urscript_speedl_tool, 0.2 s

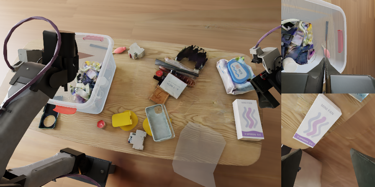R 369 552 218, -11 98 16, 85 1 53, 87. L -303 460 366, -52 51 69, 22 -70 68, 0. Camera 721, -10 91 41, 99 11 0

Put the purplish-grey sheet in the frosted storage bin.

speedl(in_tool([0.000, 0.000, 0.000, 0.00, 0.00, 0.00]), a=5) # right
rq_move(0) # right
speedl(in_tool([-0.122, -0.151, 0.139, 0.02, -0.01, 0.02]), a=5) # left
rq_move(255) # left
